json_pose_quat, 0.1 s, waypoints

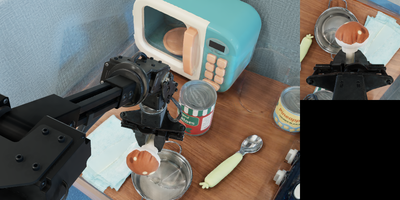R 288 54 73, -1 0 -100, -39 92 0, 18. Camera 28 -149 608, 48 38 -79, 62 -78 0
{"arm": {"position": [0.288, 0.054, 0.073], "rotation": [0.007, 0.198, -0.980, -0.001], "gripper": 0.018}}

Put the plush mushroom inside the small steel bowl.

{"arm": {"position": [0.285, 0.039, 0.068], "rotation": [-0.007, 0.197, -0.980, 0.001], "gripper": 0.000}}
